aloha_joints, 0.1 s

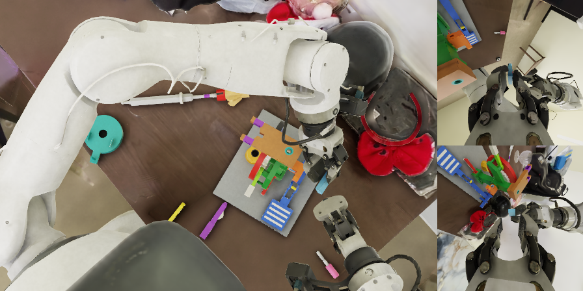R joints 47 -16 -40 -129 -105 -27 -20, 377 -110 323, 34 73 -60, 9 61 79, 34. L joints -29 -79 35 -66 -94 25 -60, 426 -69 299, -28 -61 -74, 19 -79 58, 9. Camera 203 -3 1264, 13 12 -98, 69 -72 0
[-0.514, -1.387, 0.612, -1.157, -1.642, 0.444, -1.051, 0.07, 0.829, -0.279, -0.692, -2.244, -1.824, -0.466, -0.348, 0.28]

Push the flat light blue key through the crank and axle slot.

[-0.514, -1.387, 0.612, -1.157, -1.642, 0.444, -1.052, 0.00, 0.818, -0.295, -0.695, -2.223, -1.879, -0.410, -0.380, 0.28]
